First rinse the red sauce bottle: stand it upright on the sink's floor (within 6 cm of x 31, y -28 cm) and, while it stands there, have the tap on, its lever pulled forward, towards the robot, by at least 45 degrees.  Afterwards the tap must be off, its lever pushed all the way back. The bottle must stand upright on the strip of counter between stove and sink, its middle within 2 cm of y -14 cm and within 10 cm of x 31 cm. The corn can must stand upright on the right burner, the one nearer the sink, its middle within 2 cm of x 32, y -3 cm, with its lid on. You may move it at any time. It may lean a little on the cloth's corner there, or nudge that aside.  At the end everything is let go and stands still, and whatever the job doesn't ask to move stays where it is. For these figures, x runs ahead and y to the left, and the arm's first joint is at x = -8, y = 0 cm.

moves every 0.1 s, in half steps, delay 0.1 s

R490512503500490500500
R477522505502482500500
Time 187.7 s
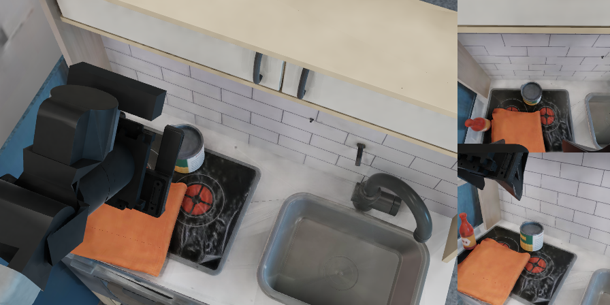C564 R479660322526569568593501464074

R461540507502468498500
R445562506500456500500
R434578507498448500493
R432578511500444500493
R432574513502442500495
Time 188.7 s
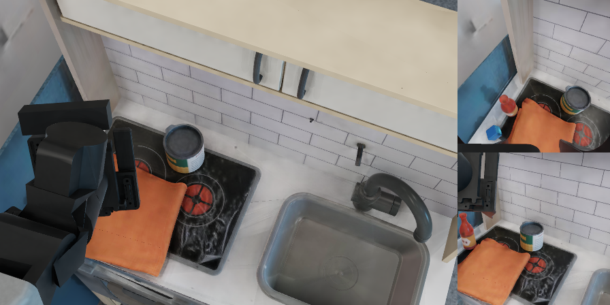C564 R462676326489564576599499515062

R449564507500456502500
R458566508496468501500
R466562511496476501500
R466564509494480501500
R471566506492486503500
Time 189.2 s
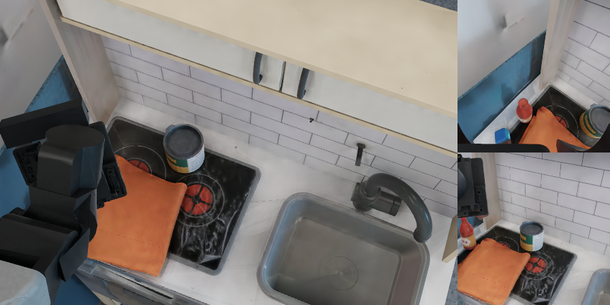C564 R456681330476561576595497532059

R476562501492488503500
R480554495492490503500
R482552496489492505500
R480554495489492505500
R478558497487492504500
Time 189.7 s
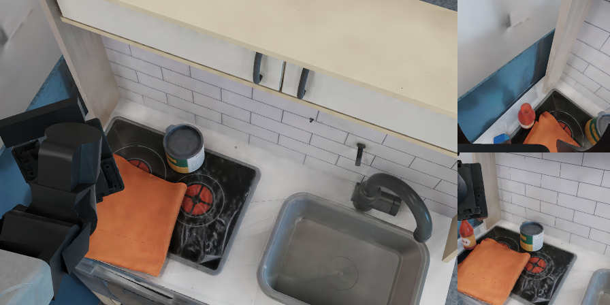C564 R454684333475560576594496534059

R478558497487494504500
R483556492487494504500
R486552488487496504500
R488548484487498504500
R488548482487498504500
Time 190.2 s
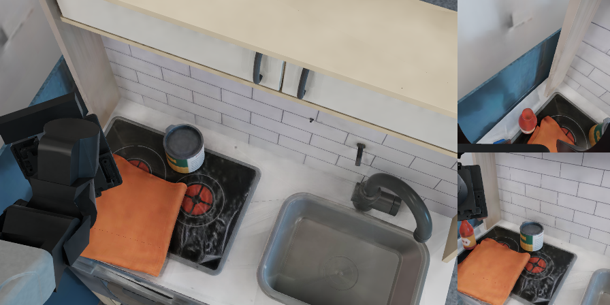C564 R453685335474559576593495536059

R489550480485498504500
R489552480485498504500
R490544483485498504500
R493528489492498503500
R497508495
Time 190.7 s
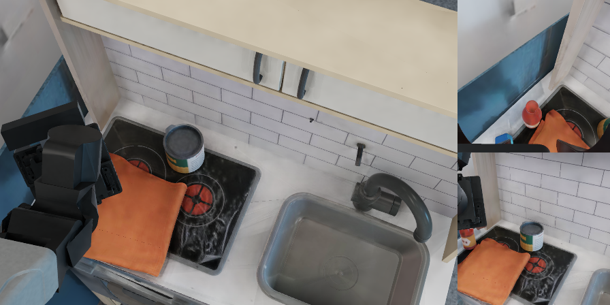C564 R452691333472563572593499537059

R496502497
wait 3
R494508511
R491518523
R484530542
R484536556
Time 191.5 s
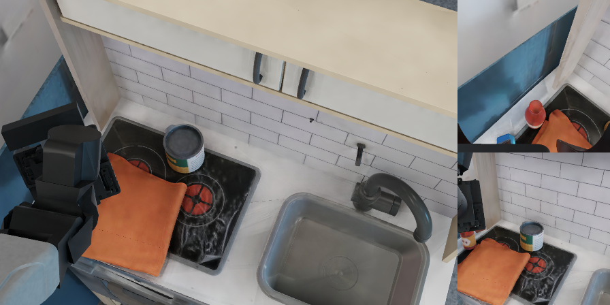C564 R450695334470564570592501539059

R490530559504504499500
R497516562508508497500
R508498562511510493500
R510488560513510494500
R515478553513508494496
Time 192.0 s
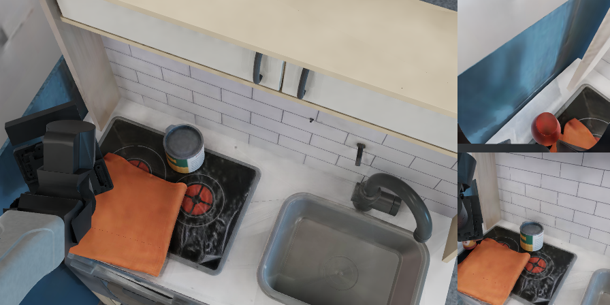C564 R445705339467567567591504541059

R518472545515508494500
R519470539513508494500
R517472535511508493500
R518474531509508493500
R518476531509508493500
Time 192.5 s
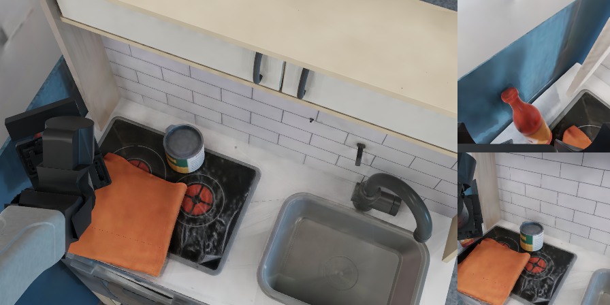C564 R445704341467565569591503540053

R515478526509508495500
R510488516505506497495
R505498505500502498495
hold
hold
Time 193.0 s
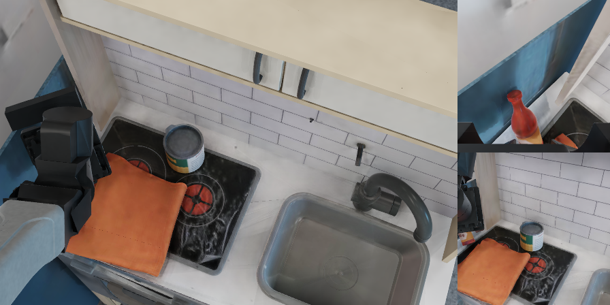C564 R447701345471563572593499537047

hold
hold
hold
R500502498498500500493
R500502498498500500493
R500502498498500500487
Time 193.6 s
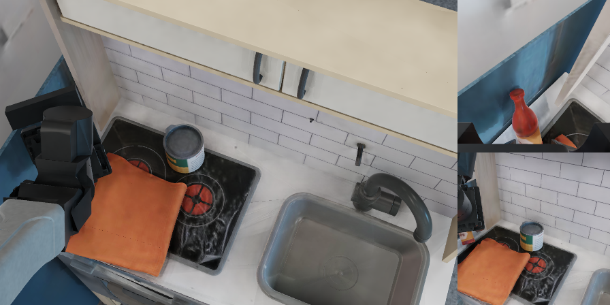C564 R447701345471563572593499537036

R499504496498500500487
R499504496498500500487
R499504496498500500488
R499504496498500500487
R499504496498500500490
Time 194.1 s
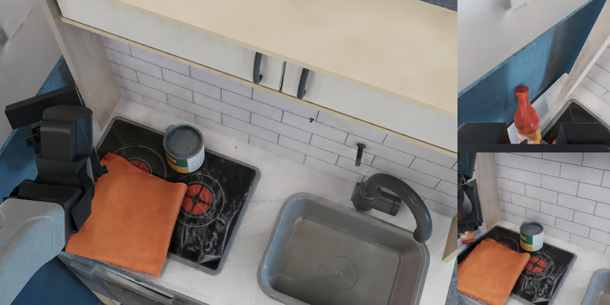C564 R447701345471563572593499537002

R499504496498500500496
R499504496500500500494
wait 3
R500490498
R500480498
R501464492
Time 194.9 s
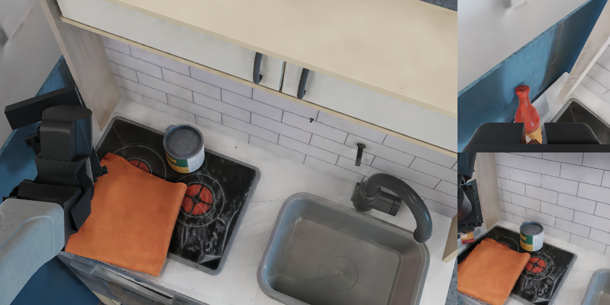C564 R447701345471564572593499537000

R503444490
R505434491
R507426495508500499500
R506442499508500499500
R506460499
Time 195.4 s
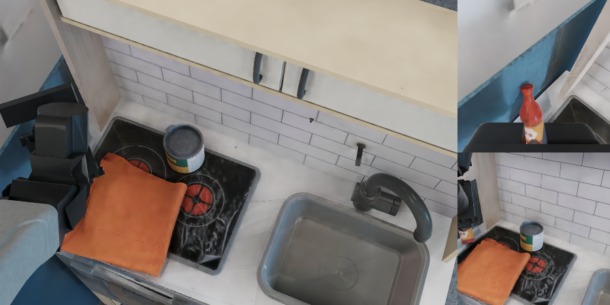C564 R446696342471565570593500537000

R506470501
R506470503506500499500
R505468505508500499500
R505466507508500499500
R505468507508500499500
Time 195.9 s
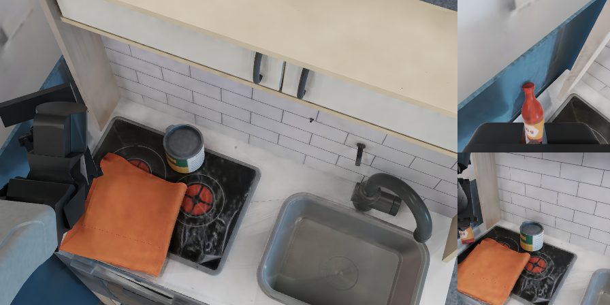C564 R446696341471566570593501537000

R505474507508500499500
R505488505
hold
R502504500
hold
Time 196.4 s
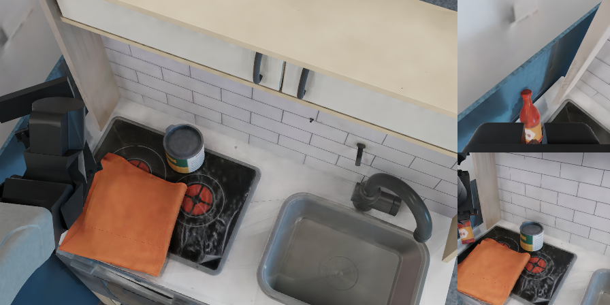C564 R447692342472563572593499537000

R498504500
R498504500
R498504500
R498504500
R498504500
R498504500
R498504500
R498504500
R498504500
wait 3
R498504500
R506508497501488506526
R515512496506476513526
R523518495510466517540
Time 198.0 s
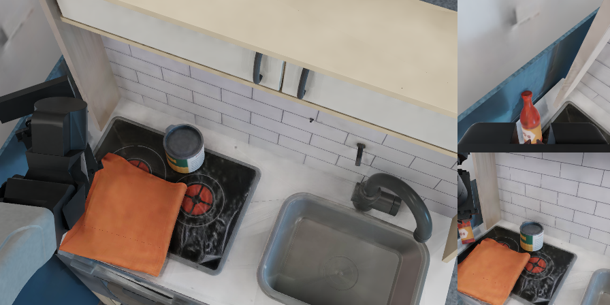C564 R449691343468561573591500540027

R519524493509460519526
R497528495507458519531
R482524501506460517514
R472516510504468513507
R473504517503476506500
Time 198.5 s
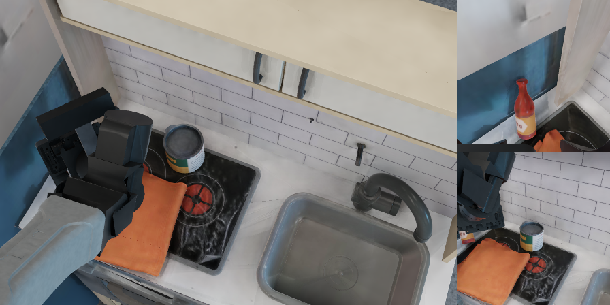C564 R451698342448554566582509557068

R481496522504484503500
R483494518502490502500
R484502514498492502500
R482506514496492501500
R479508517496492501500
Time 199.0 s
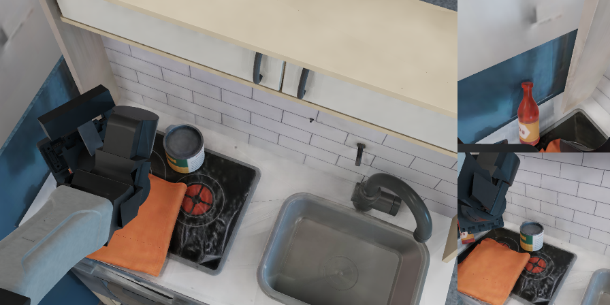C564 R450698344444552564578509561067

R480504515496492501500
R483502510496494501500
R487498508
R489498507
R489498507
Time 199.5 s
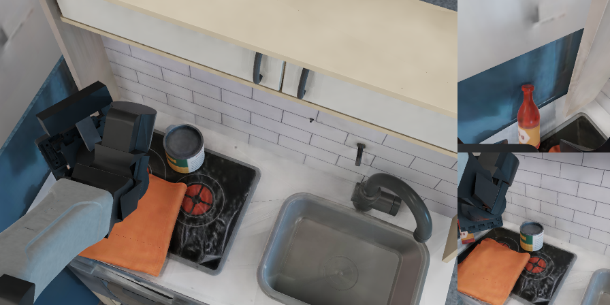C564 R449699345443552563577510563067

R489500505
R490502503
R492504497
R497506495
R499502496
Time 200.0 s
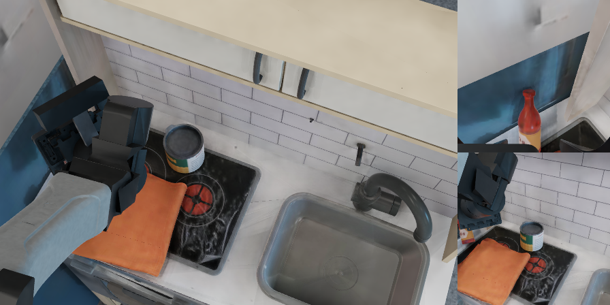C564 R448699346441553561576511564067

hold
hold
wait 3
R495502507
R490506511500498500500
R486510514500496500500
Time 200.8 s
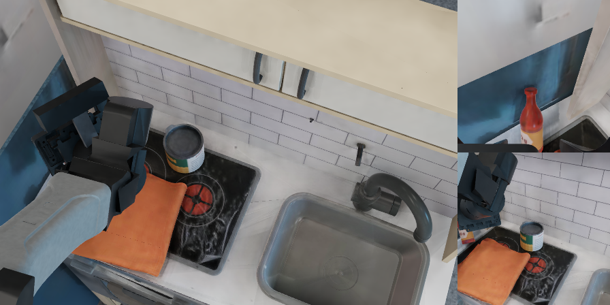C564 R447699346441553560576512564067

R485514518498496500500
R488514516498496500495
R487512518500496500495
R492508511
R492510511500498500500
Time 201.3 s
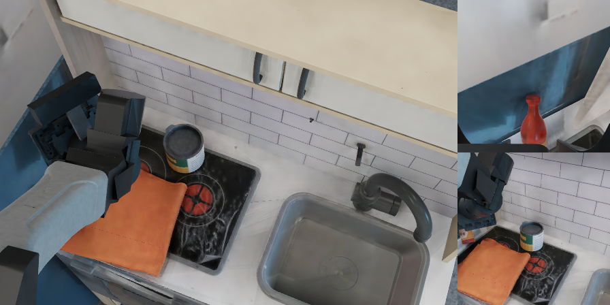C564 R444702348438554557573513567060

R492508511
R492508515500498500500
R492508515
R492508517500498500500
R492508513
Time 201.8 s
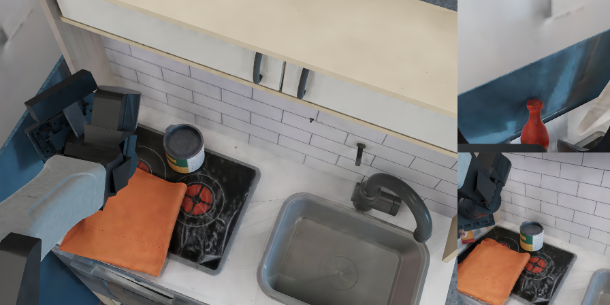C564 R442703350437555555572514568060

R497506510
R499504504
R503502505
R503502505
R503502505
R503502505
R503500505
R503500505
R503500505
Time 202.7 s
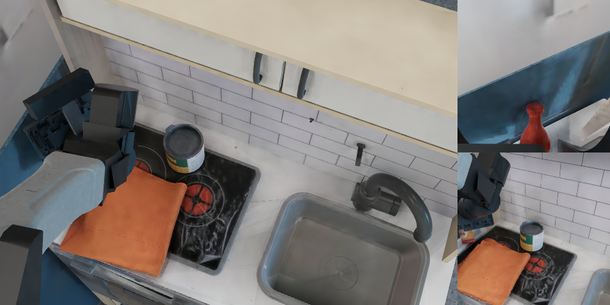C564 R441704350436555554571514569060

R501500504
hold
hold
hold
hold
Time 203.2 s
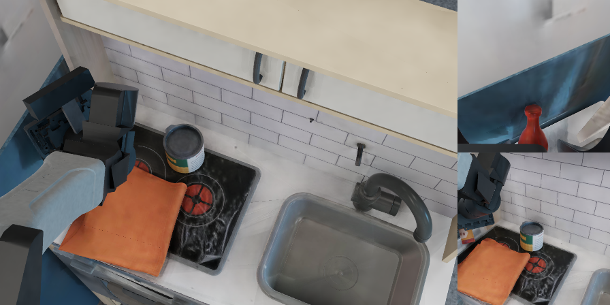C564 R441704351436554555571514569060

hold
R500502498498500500493
R500502498498500500493
R502502498498500500492
hold
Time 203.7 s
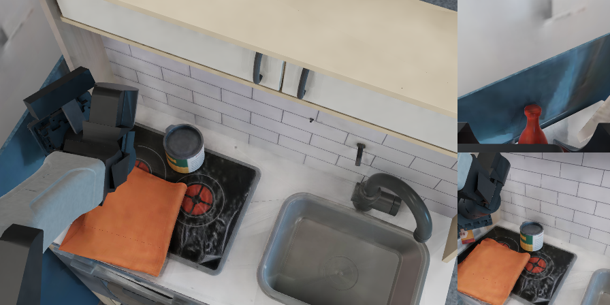C564 R441704351436554555571514569053

hold
hold
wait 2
R500500498500500500493
R500500498500500500493
R499502496498500500487
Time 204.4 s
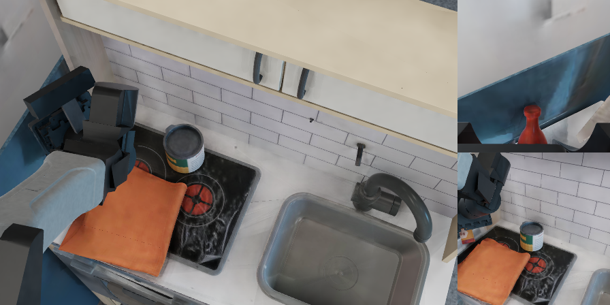C564 R441704351436554555571514569039

R499502496498500500487
R500502498500500500493
R500502498500500500487
R500500498500500500493
R498502498500500500493
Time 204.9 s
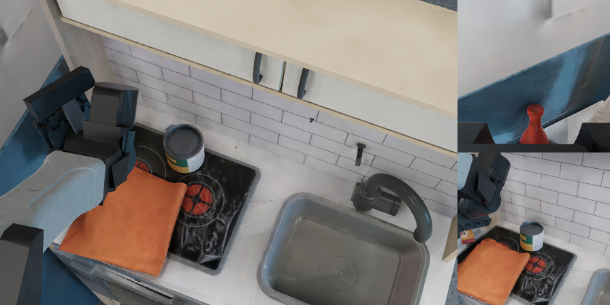C564 R441704351436554555571514569031

R508492497502502498487
R517480496505504497493
R527466494508508497493
R537452493513510496493
R550440491515512494490
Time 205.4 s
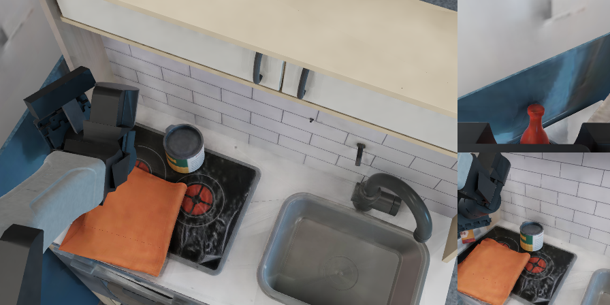C564 R443703351437554556572513568031

R550434489517514494490
R538444487515510494490
R530456484513508496490
R518472484508506497490
R510484485505504497490
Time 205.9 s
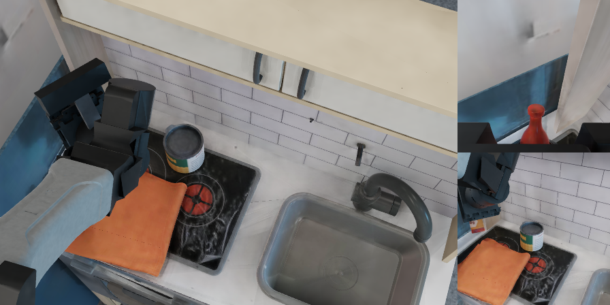C564 R450694351442550565577507563030

R506488487
R504486488
R504486488
R504486488
R503488492
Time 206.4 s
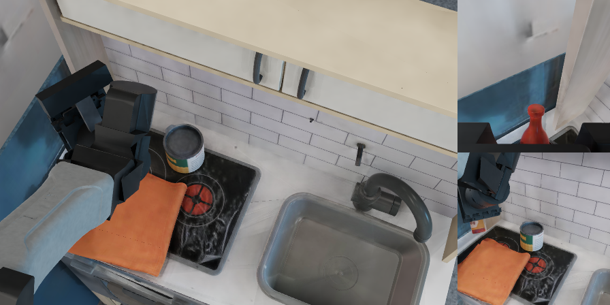C564 R450693350443550565577506563030

R505492497
R504500499
R504502499
hold
hold
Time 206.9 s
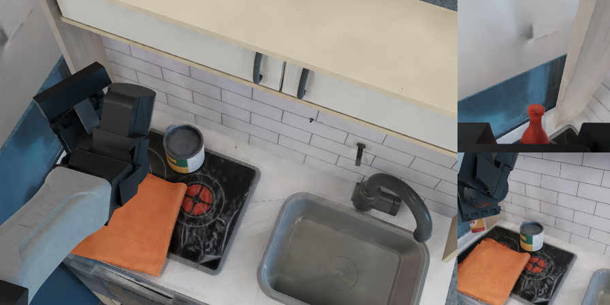C564 R451692350444550566578505563030

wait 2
R513490494504504503490
R526478487508508503490
R554460477516518504490
R570440473523522505490
R578440477529524508490
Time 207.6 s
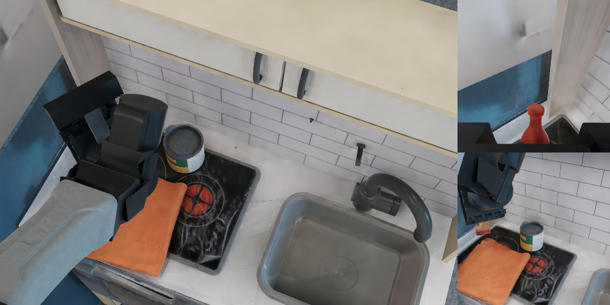C564 R459690345451548572583503555030

R577446484531524510490
R564460491529518510490
R561468494529516510490
R565468495531516510490
R569466495533516509490
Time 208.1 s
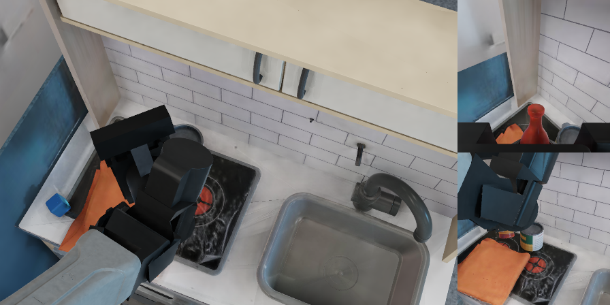C564 R477686340466536587593499537030

R573464498535516507490
R574464502535516507490
R572470506533514507490
R573484510529512508490
R575500512525512510490
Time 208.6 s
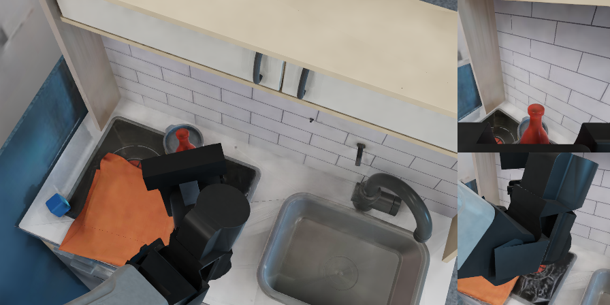C564 R495681337482520596598495519030

R577506513523510509490
R553502511519504507490
R555498514522504505490
R562492519524506503490
R578496521524510503490
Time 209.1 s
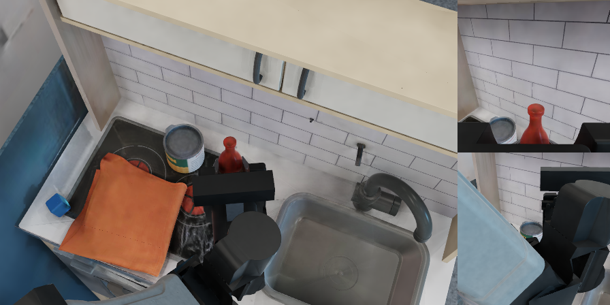C564 R509685337493510599600499507030

R564490519520506501490
R563496523523508497490
R561504527523508497490
R557516526518508499490
R543524522514506500490
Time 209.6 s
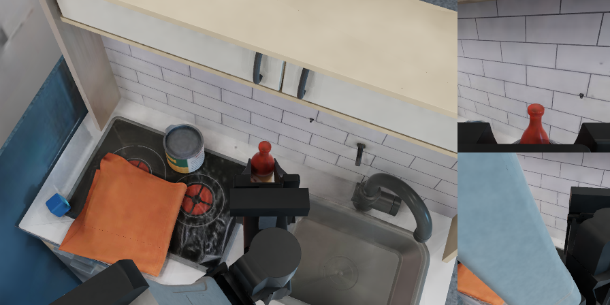C564 R520690339500502600600501500030

R531520521512504498490
R525518522513502496490
R522520519510502497490
R518518517508500497490
R516510516508500497490
